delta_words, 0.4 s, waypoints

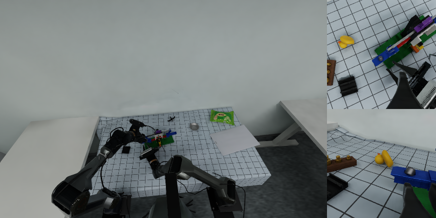R -160 913 440, -46 13 88, 88 -5 47, 22. L -160 713 410, 23 84 49, 91 -1 -41, 39. Camera 984, -2 75 66, 100 3 0

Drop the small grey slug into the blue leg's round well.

R left 2 up 10 near 2 tipleft 1 open 1 L right 0 tipaway 0 open 1
